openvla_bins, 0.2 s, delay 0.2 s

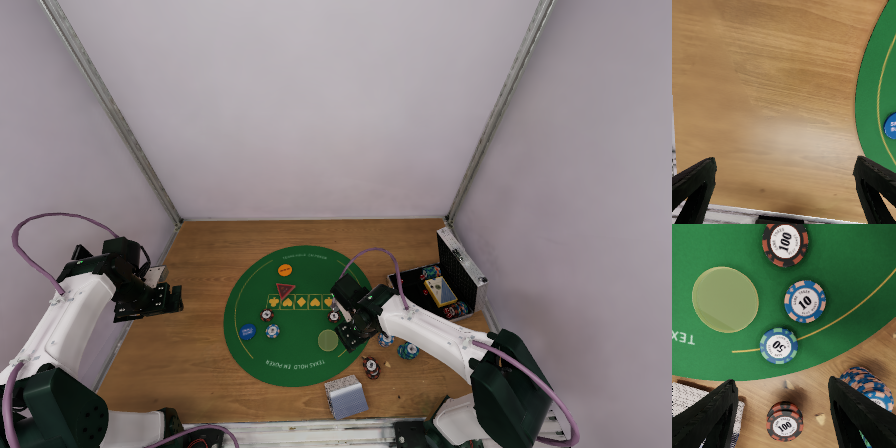R 52 301 728, -11 57 81, 82 -41 40, 57. L -453 224 690, -4 57 82, 98 -14 15, 88. Camera 817, 1 -69 -72

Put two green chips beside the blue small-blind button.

147 129 126 129 133 134 167 128 128 128 128 128 128 255
